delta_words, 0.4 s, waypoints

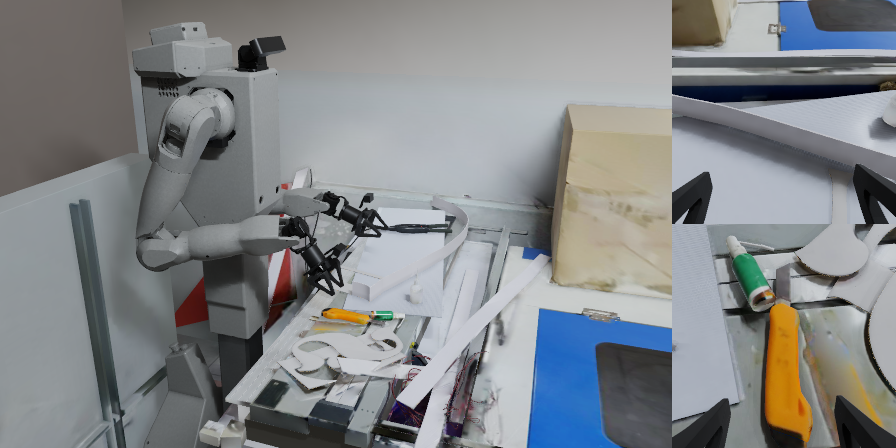R -1 794 1620, 59 76 -27, -43 1 -91, 64. L 158 739 1958, 87 36 -33, -34 -2 -94, 89. Camera 890, 0 34 94, 100 0 0

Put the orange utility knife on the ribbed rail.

R right 48 down 68 near 33 tipaway 0 close 1 L close 1
